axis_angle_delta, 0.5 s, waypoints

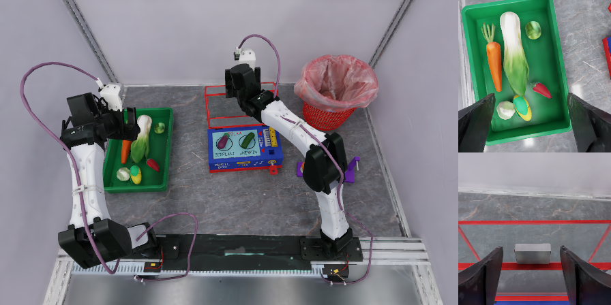R 523 -8 240, 93 9 -37, 9 -100 -1, 64. L 324 362 262, 76 -9 -64, -13 -99 -1, 80. Camera -159 7 949, 49 3 -87, 1 -100 -3

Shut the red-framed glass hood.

right position: 0.2 -0.2 -0.6; rotation: -0.07 0.25 -0.97 1.1; gripper: 6.4
left position: 0.3 0.1 -0.4; rotation: 0.02 0.91 -0.42 1.1; gripper: 8.1
